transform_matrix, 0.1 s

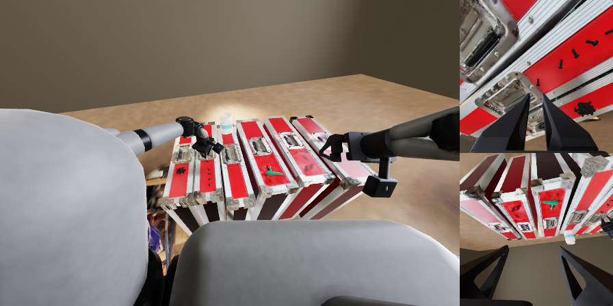R 326 -257 280, 57 3 -82, 1 100 5, 89. L 544 186 49, 1 0 -100, -87 50 -1, 21. Base. Camera 67 60 549, 70 0 -71, -1 -100 0
right matrix: -0.821 0.014 0.570 0.326 0.039 0.999 0.031 -0.257 -0.569 0.048 -0.821 0.280; gripper: 0.089
left matrix: -0.500 -0.866 0.006 0.544 -0.866 0.500 -0.004 0.186 0.001 -0.007 -1.000 0.049; gripper: 0.021
base: 0.000 0.000 0.000

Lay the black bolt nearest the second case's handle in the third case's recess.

left matrix: -0.502 -0.865 0.003 0.543 -0.865 0.502 0.000 0.186 -0.001 -0.003 -1.000 0.047; gripper: 0.022
